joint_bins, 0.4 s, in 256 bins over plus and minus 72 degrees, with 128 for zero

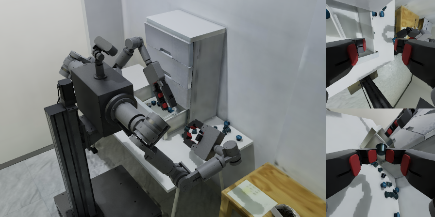R joints 125 -74 93 70 86 -93 55, 444 -166 148, 16 95 -27, 66 10 74, 3. L joints -139 -94 123 -105 -56 107 -65, 441 23 221, 6 -63 -77, -14 -77 62, 106. Camera -550 -1267 1316, 49 67 -56, 81 -59 0

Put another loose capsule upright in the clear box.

134 127 131 96 142 119 170 0 140 124 125 131 126 111 139 255
